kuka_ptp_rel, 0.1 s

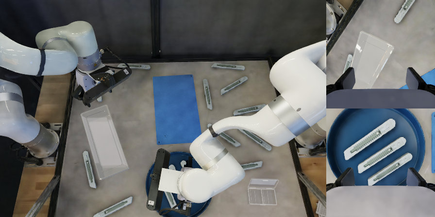R joints 11 27 15 80 -20 56 49, -196 -10 103, 15 3 -99, 97 -19 14, 89. L joints 19 -31 11 29 -5 65 79, 112 291 177, -21 4 -98, 68 -71 -17, 89. Camera -323 60 978, 43 -1 -90, -3 -100 -1

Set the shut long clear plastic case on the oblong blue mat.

L: PTP_REL {A1 1.35, A2 0.39, A3 0.81, A4 -1.37, A5 -0.45, A6 -1.84, A7 5.34}
